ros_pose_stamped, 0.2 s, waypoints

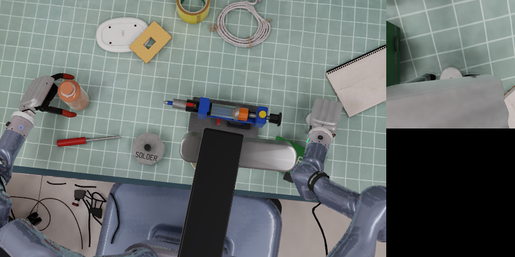R 461 -304 14, 5 18 -98, 98 -21 2, 52, tips -13 58 149, -28 123 146, -27 76 81, -46 82 80, -64 89 75. L 431 390 75, 21 -89 -41, 97 23 0, 93, tips 13 36 146, 26 146 144, 26 80 79, 43 82 74, 61 89 69. Camera 141 7 1386, 18 2 -98, 13 -99 0
right_pose: {position: {x: 0.4610, y: -0.3042, z: 0.0141}, orientation: {x: -0.774, y: -0.626, z: -0.077, w: 0.053}}
right_gripper: {position: 0.0520}
right_thumb: {thumb_x: -0.0134, thumb_y: 0.0580, thumb_z: 0.1489}
right_index: {index_x: -0.0281, index_y: 0.1235, index_z: 0.1461}
right_middle: {middle_x: -0.0272, middle_y: 0.0763, middle_z: 0.0812}
right_ring: {ring_x: -0.0458, ring_y: 0.0825, ring_z: 0.0795}
right_little: {little_x: -0.0635, little_y: 0.0889, little_z: 0.0749}
left_pose: {position: {x: 0.4309, y: 0.3903, z: 0.0755}, orientation: {x: 0.519, y: 0.659, z: -0.336, w: 0.428}}
left_gripper: {position: 0.0933}
left_thumb: {thumb_x: 0.0135, thumb_y: 0.0355, thumb_z: 0.1458}
left_index: {index_x: 0.0261, index_y: 0.1457, index_z: 0.1442}
left_middle: {middle_x: 0.0260, middle_y: 0.0796, middle_z: 0.0789}
left_ring: {ring_x: 0.0433, ring_y: 0.0816, ring_z: 0.0743}
left_little: {little_x: 0.0612, little_y: 0.0892, little_z: 0.0693}

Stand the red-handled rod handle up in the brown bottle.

right_pose: {position: {x: 0.4609, y: -0.3040, z: 0.0140}, orientation: {x: -0.773, y: -0.627, z: -0.078, w: 0.053}}
right_gripper: {position: 0.0579}
right_thumb: {thumb_x: -0.0134, thumb_y: 0.0584, thumb_z: 0.1488}
right_little: {little_x: -0.0635, little_y: 0.0889, little_z: 0.0748}
left_pose: {position: {x: 0.4298, y: 0.3922, z: 0.0744}, orientation: {x: 0.516, y: 0.662, z: -0.336, w: 0.427}}
left_gripper: {position: 0.0982}
left_thumb: {thumb_x: 0.0135, thumb_y: 0.0356, thumb_z: 0.1458}
left_index: {index_x: 0.0261, index_y: 0.1456, index_z: 0.1443}
